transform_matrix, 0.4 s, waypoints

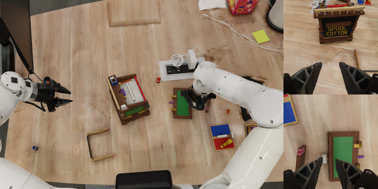R 442 -258 87, 0 0 -100, 17 99 0, 25. L 457 289 191, 13 -63 -76, -98 -20 0, 34. Camera 16 -1 1169, 40 -2 -91, -7 -100 -1
right matrix: -0.985 0.171 -0.005 0.442 0.171 0.985 0.004 -0.258 0.005 0.003 -1.000 0.087; gripper: 0.025
left matrix: 0.154 -0.979 0.133 0.457 -0.749 -0.203 -0.630 0.289 0.644 -0.002 -0.765 0.191; gripper: 0.034

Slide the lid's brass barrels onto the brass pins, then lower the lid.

right matrix: -0.992 0.127 0.004 0.441 0.127 0.992 -0.014 -0.254 -0.006 -0.014 -1.000 0.022; gripper: 0.024
left matrix: 0.154 -0.979 0.133 0.458 -0.749 -0.203 -0.630 0.289 0.644 -0.002 -0.765 0.191
